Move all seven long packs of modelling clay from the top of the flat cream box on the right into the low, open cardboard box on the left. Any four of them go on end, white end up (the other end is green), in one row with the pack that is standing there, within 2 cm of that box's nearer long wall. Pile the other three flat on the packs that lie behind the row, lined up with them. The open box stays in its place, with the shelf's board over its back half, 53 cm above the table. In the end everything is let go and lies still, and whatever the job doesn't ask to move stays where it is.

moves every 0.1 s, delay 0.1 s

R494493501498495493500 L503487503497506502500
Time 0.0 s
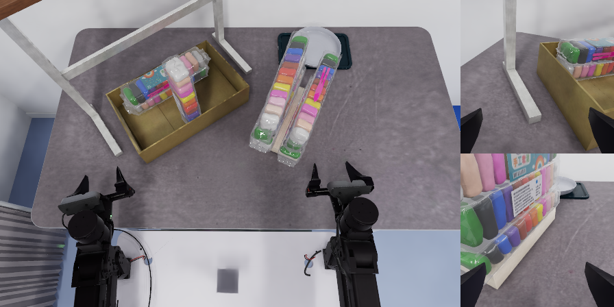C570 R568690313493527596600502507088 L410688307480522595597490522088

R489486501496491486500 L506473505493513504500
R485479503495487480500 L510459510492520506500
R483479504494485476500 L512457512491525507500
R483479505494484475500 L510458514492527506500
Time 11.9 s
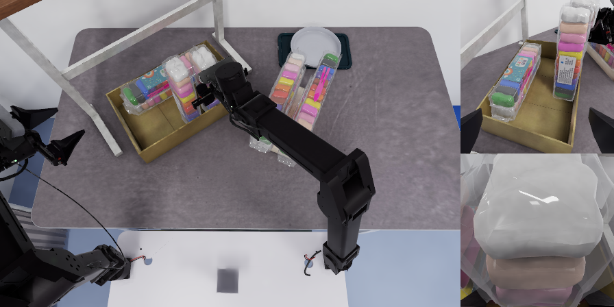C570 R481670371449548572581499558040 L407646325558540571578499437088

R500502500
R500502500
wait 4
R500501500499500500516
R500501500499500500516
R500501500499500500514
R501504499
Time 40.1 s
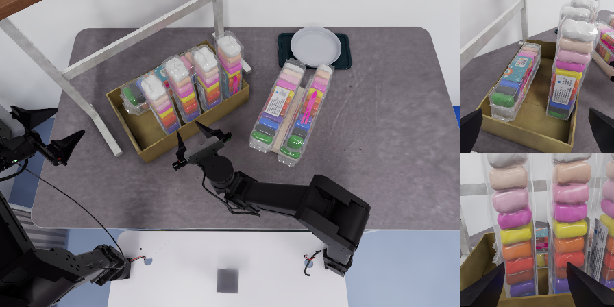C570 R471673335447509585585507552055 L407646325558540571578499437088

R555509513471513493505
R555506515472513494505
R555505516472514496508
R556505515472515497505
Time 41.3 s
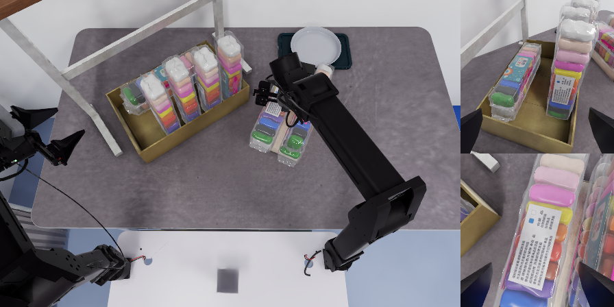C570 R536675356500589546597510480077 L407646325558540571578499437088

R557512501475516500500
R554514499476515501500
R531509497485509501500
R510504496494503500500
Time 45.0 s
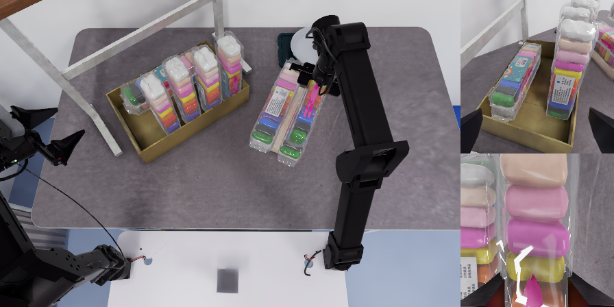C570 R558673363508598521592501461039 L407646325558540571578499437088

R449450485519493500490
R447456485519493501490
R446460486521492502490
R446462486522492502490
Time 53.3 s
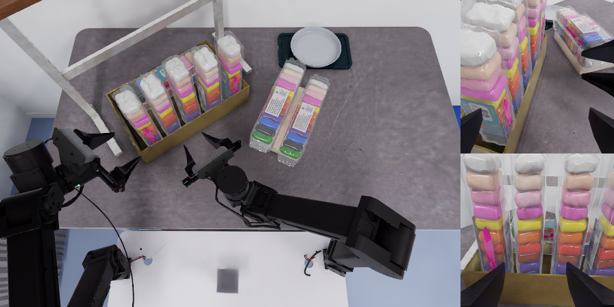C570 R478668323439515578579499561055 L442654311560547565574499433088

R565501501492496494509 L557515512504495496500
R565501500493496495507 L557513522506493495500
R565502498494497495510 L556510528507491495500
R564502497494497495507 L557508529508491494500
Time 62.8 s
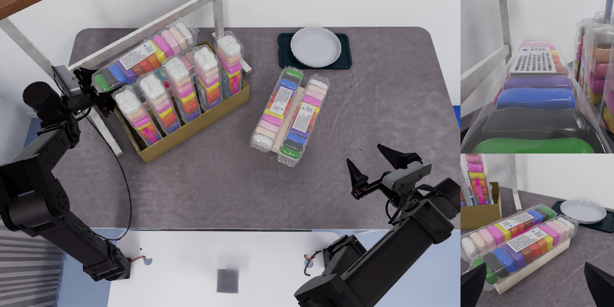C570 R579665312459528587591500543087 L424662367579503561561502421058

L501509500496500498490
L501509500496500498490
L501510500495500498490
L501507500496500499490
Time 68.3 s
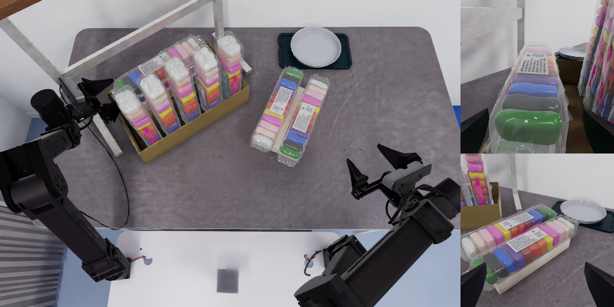C570 R579665312459528587591500543087 L417680369577510563564495423077

L499469469505493502500
L490462474505490502500
L484461476504489501500
L484459476503491500500
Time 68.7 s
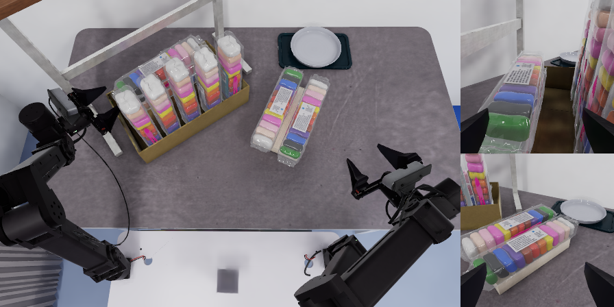C570 R579665312459528587591500543087 L416671357570510570571496430077

L487458476502492500500
L493454475502494500500
L497453474501495500500
L506451474500496500500
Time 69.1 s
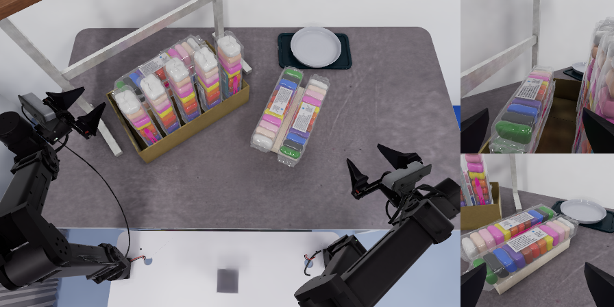C570 R579665312459528587591500543087 L411656348561509578579495439077

L514450475499496500500
L529455480498497501500
L542461484496498502500
L552471489495499503500
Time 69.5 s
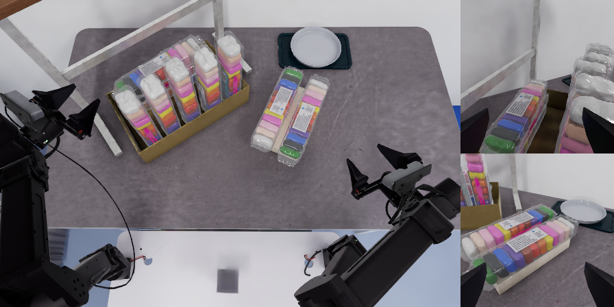C570 R579665312459528587591500543087 L418641341557512581582492444077

L555476491495500505500
L558482493495500506500
L560485494495500507500
L563490495494500508500
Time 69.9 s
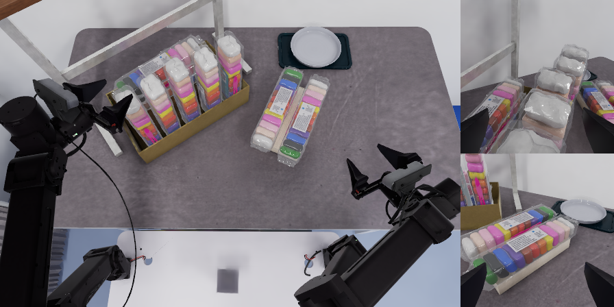C570 R579665312459528587591500543087 L444635339556525579582490444077

L563493495493500508500
L563501496492500508500
L564506497492499508500
L561515500492498508500
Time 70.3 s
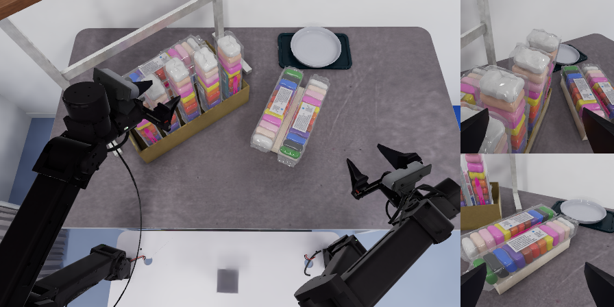C570 R579665312459528587591500543087 L466637339554541573582491444077

L559521502493497507500
L555528505493497507505
L553531507493497506505
L550535508493496506500
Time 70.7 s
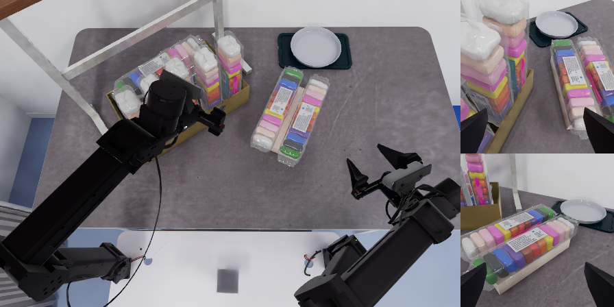C570 R579665312459528587591500543087 L489651340546558567585494447080

L548537508494496505500
L546540508494496504500
L545541508494496504500
L544543507495496504500
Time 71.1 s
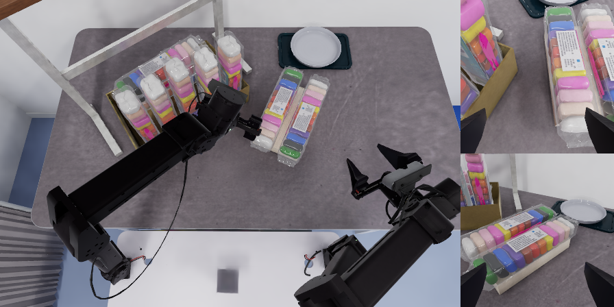C570 R579665312459528587591500543087 L507671343535571561588498452081

L544545506496496503500
L540544506496496503500
L538542505497496502500
L523521504
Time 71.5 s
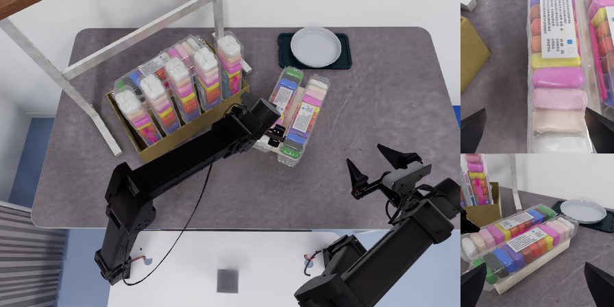C570 R579665312459528587591500543087 L522693345526579556590501457081

L511501502
L505494503
L505494502
L505494502
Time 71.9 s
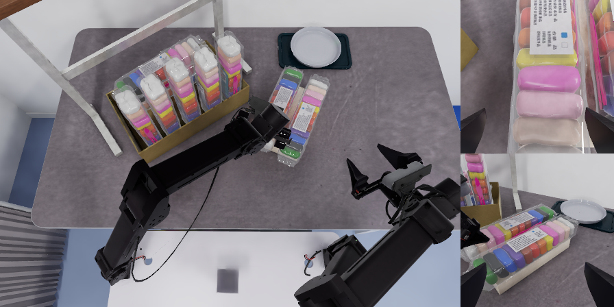C570 R579665312459528587591500543087 L525697346523579556591502459081

L504494501
L504495501
L503496501
L502497501
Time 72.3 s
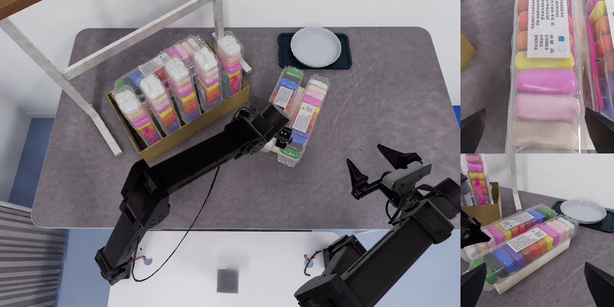C570 R579665312459528587591500543087 L526696346525579557591501459081

hold
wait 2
L507507508499501499500
L514515516
L512521518499501500500
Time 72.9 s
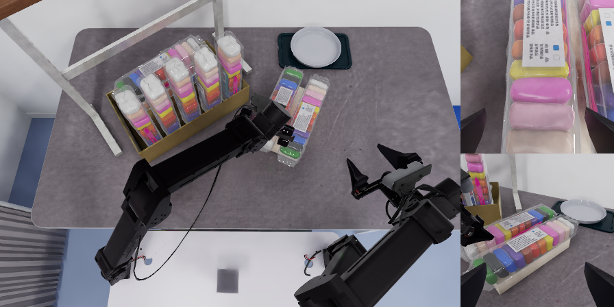C570 R579665312459528587591500543087 L528696349527578557591499458081

L509521516
L507514513499502500500
L504511511
L501507505500501501460
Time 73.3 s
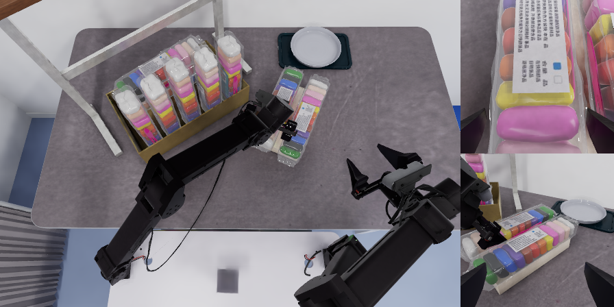C570 R579665312459528587591500543087 L532703355528578556590499456081

L500505501500500501460
L500503499500500501460
L499503500500500501460
L499503500500500501460
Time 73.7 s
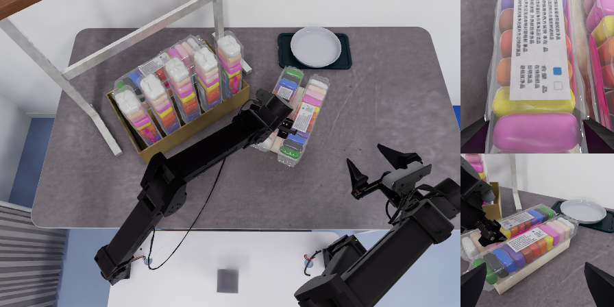C570 R579665312459528587591500543087 L532703356529578555590498456060

L499503500500500501460
L499503500500500501460
L499502500
L499503500
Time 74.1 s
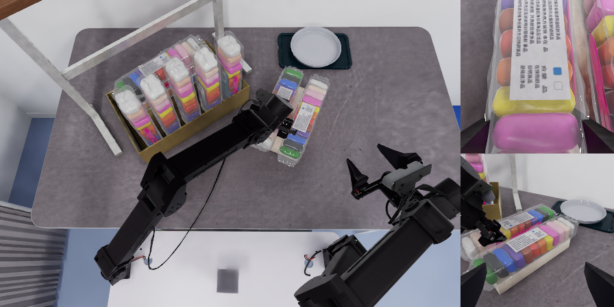C570 R579665312459528587591500543087 L532703356528578556590499456059

L499502500
L499502500
L499502500
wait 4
L500487500500499500490
L500471500501499499490
L497451499505500498490
L498433500510501495490
L496420502514502494490
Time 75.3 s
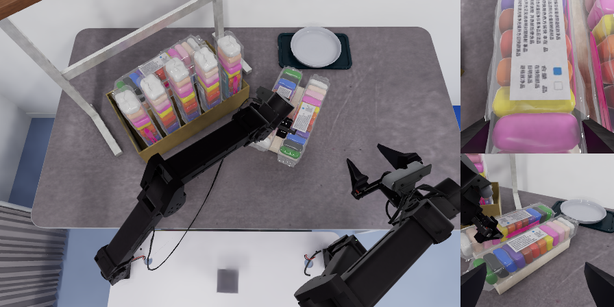C570 R579665312459528587591500543087 L530698355526579555589502455059

L493420501515503496490
L495447501511502497490
L499472501506500497490
L502485501503500497490
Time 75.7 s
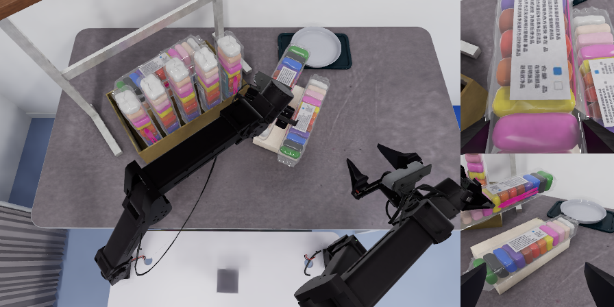C570 R579665312459528587591500543087 L528678355529571564588507453059

L503485501502499496490
L503484501502499496490
L503484502503499495490
L503486502502499496490
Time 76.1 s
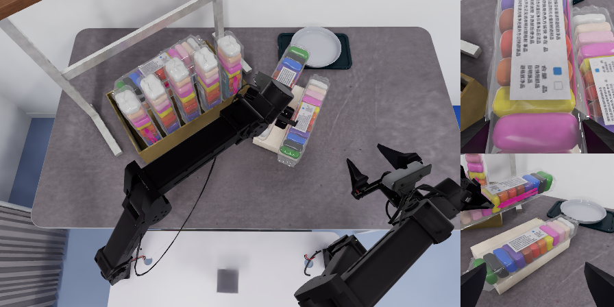C570 R579665312459528587591500543087 L528678355529571564588507452059

L502489501502499497490
L501492500
L500497500
hold
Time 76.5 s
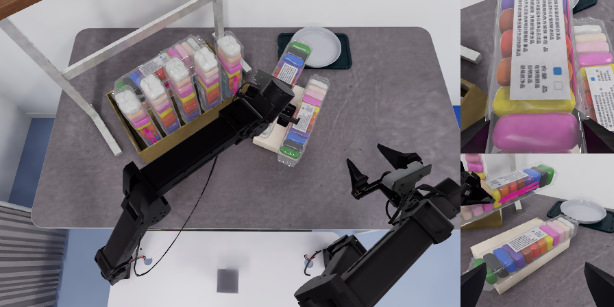C570 R579665312459528587591500543087 L529675355530569566588506453059

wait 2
L489478497505503504490
L479456494510505508490
L469438494515506511490
L464435495516507512460
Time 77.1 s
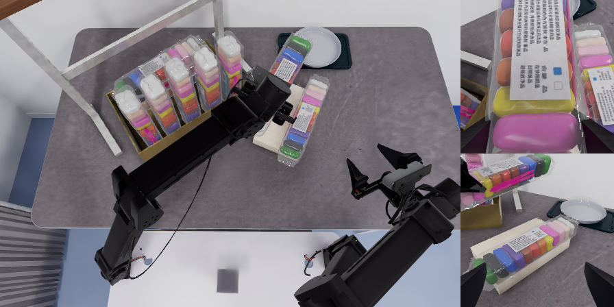C570 R579665312459528587591500543087 L524664353530565570586514451058

L459443499515506514460
L455449503514505515460
L449453511514503515490
L447455515514502515490
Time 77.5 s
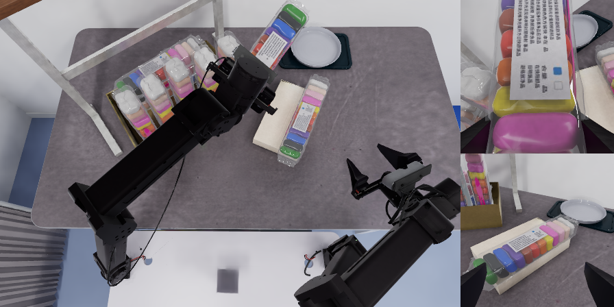C570 R579665312459528587591500543087 L509640353526554580579535450058

L445460521514501514490
L445463523514501514490
L444469529514501511490
L445473532514501509490
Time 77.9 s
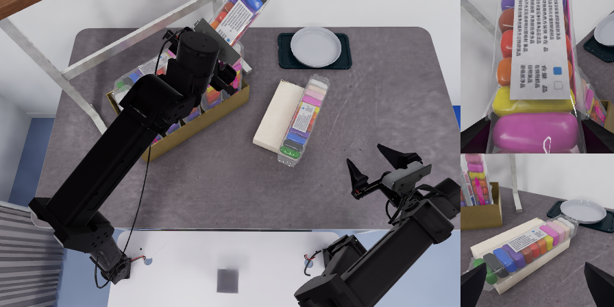C570 R579665312459528587591500543087 L486625360516543589572556459058

L446484537513501506490
L447491539512502503490
L451505541510503496490
L454514542509504491490
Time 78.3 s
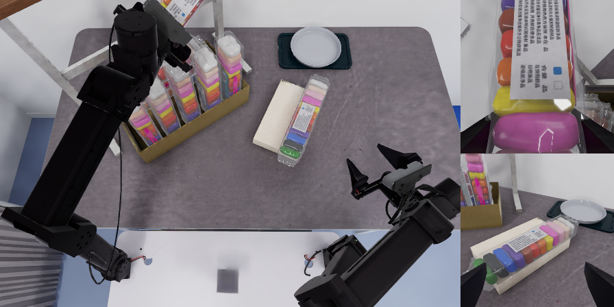C570 R579665312459528587591500543087 L462621374511531594569566470058

L458523539502508487490
L459527536495511485490
L467535527485514487490
L476540518480516491490
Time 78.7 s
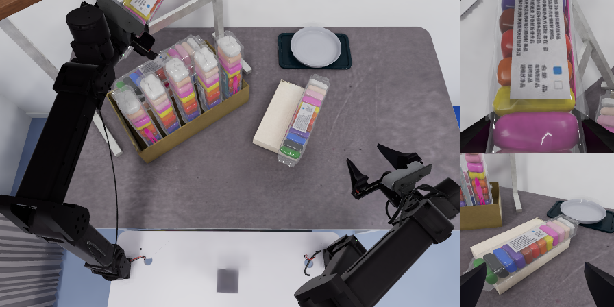C570 R579665312459528587591500543087 L441630388519530593576556466058

L490542505478516494490
L496544498478515496490
L502543492479514498490
L503541489480513499490
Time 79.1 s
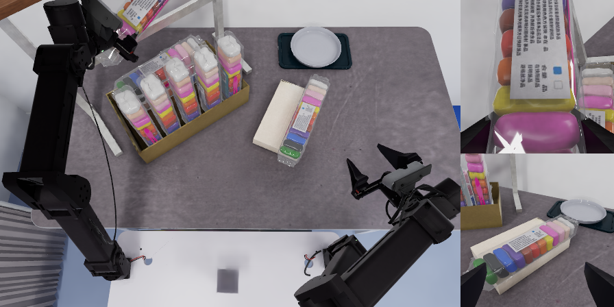C570 R579665312459528587591500543087 L433646391535552578572537442057

L505537487482512499490
L506534486484512498490
L507530486486510497490
L507525487488510497490
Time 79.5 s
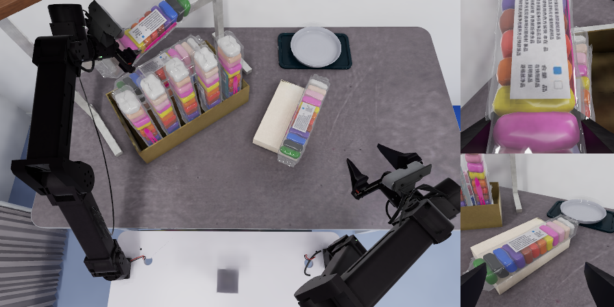C570 R579665312459528587591500543087 L432657388540565564567527430057

L508515490492507497490
L508507493495505496490
L508502496498504496490
L507502497499504496490
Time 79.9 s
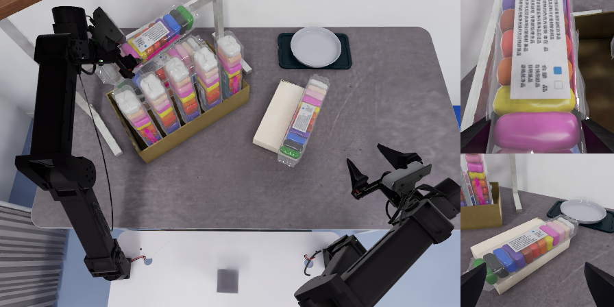C570 R579665312459528587591500543087 L433661386542570557564522426058

L507503497498504496490
L508502497498504496490
L506501497499503497490
L503502498
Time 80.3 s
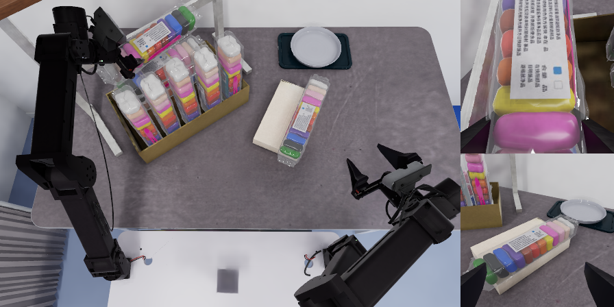C570 R579665312459528587591500543087 L434661386545570556563520425058

L501501499
L501497500
L501497500
hold
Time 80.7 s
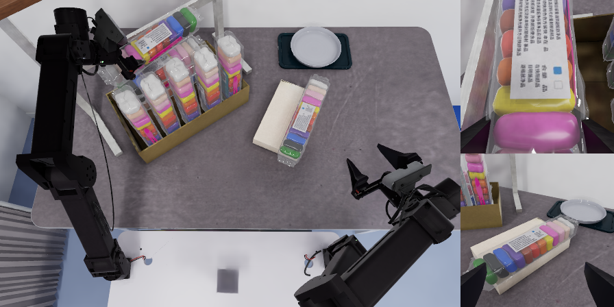C570 R579665312459528587591500543087 L434662385547569555562518424058

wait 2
L501508500498500501490
L502516499497500503490
L503522499496500504490
L502525499495500505490
L501521500496499504490
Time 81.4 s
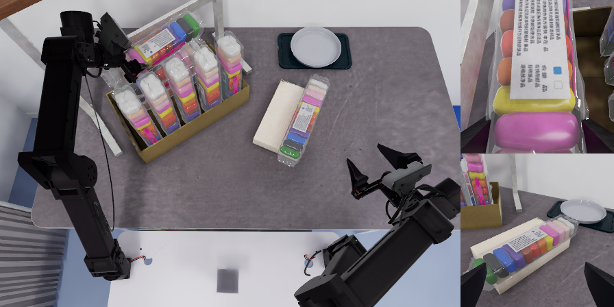C570 R579665312459528587591500543087 L436666385546572552561517423058

L499521500496499504490
L499520500496499504490
L499518501497499504490
L499516501497499503490
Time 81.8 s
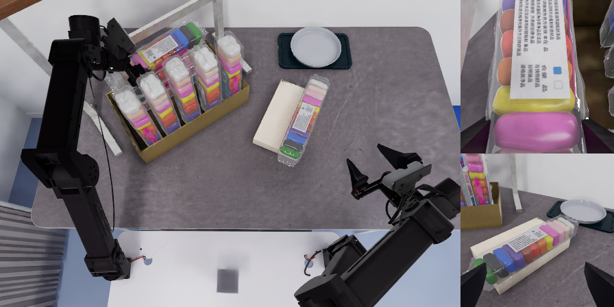C570 R579665312459528587591500543087 L436671384544575550561516422058

L498515501498499503490
L498511501
L498507501
L498506500
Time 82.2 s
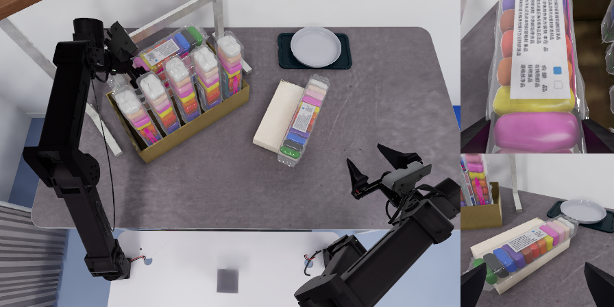C570 R579665312459528587591500543087 L436674384543576549560516422058

L498506500
L498506500
L497506500
L497505500
L497505500
L497505500
L497504499
L498504499
L498504500
L498503500
L497503499
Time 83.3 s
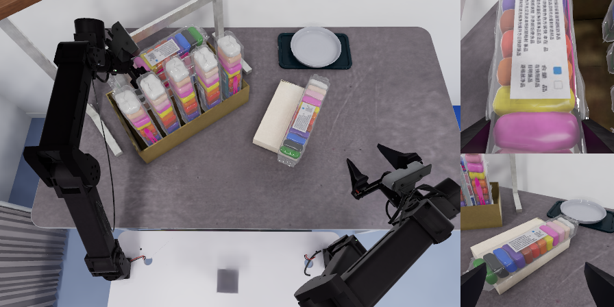C570 R579665312459528587591500543087 L437675385542576549560517422058

L498503499
L498502500
L498502499
L498502499
L498502500
L498502500
L498501499
L498501499
L498501500
L499501500
L500501500499500500516
L500501500499500500516
L500500500500500500514
L507493500502503496500
